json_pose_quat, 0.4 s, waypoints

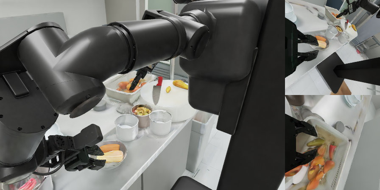R 561 -214 86, 45 32 -84, 53 -85 -4, 57. L 203 360 145, 4 -69 -72, -80 41 -44, 21. Camera -227 663 685, 54 -69 -48, -79 -61 -1
{"right": {"position": [0.561, -0.214, 0.086], "rotation": [0.096, -0.923, -0.257, -0.268], "gripper": 0.057}, "left": {"position": [0.203, 0.360, 0.145], "rotation": [0.150, 0.424, -0.825, 0.343], "gripper": 0.021}}

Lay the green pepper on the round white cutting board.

{"right": {"position": [0.575, -0.197, 0.027], "rotation": [0.087, -0.924, -0.275, -0.252], "gripper": 0.058}, "left": {"position": [0.204, 0.360, 0.145]}}
